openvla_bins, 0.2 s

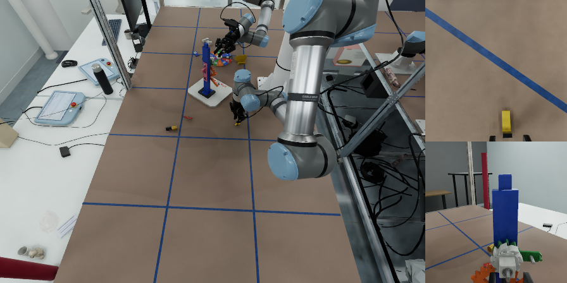R 31 -523 1283, -62 76 -20, -76 -52 39, 34. L 143 -128 1243, 2 55 83, 54 69 -48, 32. Camera 1006, 0 -57 -82

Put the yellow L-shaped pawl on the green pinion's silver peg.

128 128 128 128 128 128 98 128 133 136 128 128 128 94
